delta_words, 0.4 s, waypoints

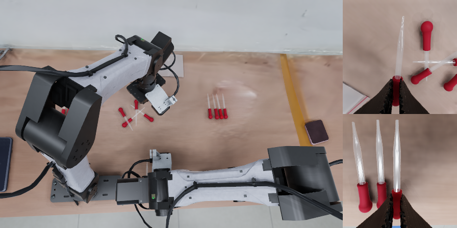R 25 695 2, 1 100 3, 100 -1 3, 10. L -23 661 289, 1 100 2, -72 2 -70, 9. Camera 717, 8 94 32, 100 -9 0

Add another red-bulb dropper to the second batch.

R left 1 down 2 tipaway 0 open 15 L left 55 up 10 near 15 tipnear 1 ccw 24 close 7
